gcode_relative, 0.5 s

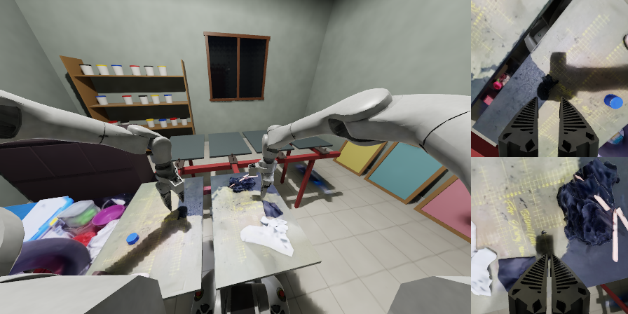R 435 -129 15, 1 2 -100, 100 -6 1, 6. L 334 328 55, 3 4 -100, -79 62 0, 56. Base. Camera -121 26 591, 87 0 -50, 0 -100 0

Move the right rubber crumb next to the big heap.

T1 G91 G1 X2.6 Y0.1 Z18.3 A-0.1 B-0.2 C0.5 S1.9
T2 G91 G1 X0.0 Y0.0 Z0.0 A0.0 B0.0 C0.0 S57.9
